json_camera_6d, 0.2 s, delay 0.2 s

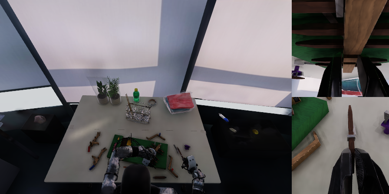R 271 447 993, -30 -26 92, 95 -20 25, 6. L 61 412 1026, 29 31 91, -79 -46 41, 18. Camera 1073, 3 -69 -73
{"right": {"position": [0.271, 0.447, 0.993], "rotation": [-0.117, -0.944, -0.310, 0.947, -0.200, 0.252], "gripper": 0.006}, "left": {"position": [0.061, 0.412, 1.026], "rotation": [-0.541, 0.833, -0.111, -0.789, -0.458, 0.409], "gripper": 0.018}}

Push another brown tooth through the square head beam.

{"right": {"position": [0.233, 0.431, 1.000], "rotation": [-0.256, -0.893, -0.370, 0.800, -0.411, 0.438], "gripper": 0.000}, "left": {"position": [0.059, 0.413, 1.027], "rotation": [-0.545, 0.830, -0.116, -0.789, -0.462, 0.405], "gripper": 0.000}}
